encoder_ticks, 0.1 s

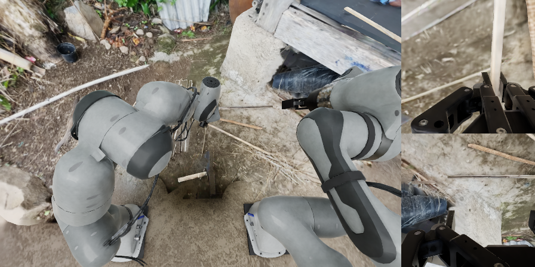R joints -3 -64 -6 -162 -3 126 -6, 349 -357 394, 49 0 -87, -1 100 -1, 88. L joints -50 31 12 -114 -9 144 88, 479 -61 37, 1 1 -100, 87 -50 0, 13. Camera -6 -5 903, 44 -2 -90, -2 -100 2
2011,1317,1983,210,2018,3487,1984,88,1477,2400,2190,745,1948,3687,3054,13

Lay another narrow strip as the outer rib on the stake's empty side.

2011,1317,1983,210,2018,3487,1984,88,1484,2425,2184,752,1940,3706,3062,0
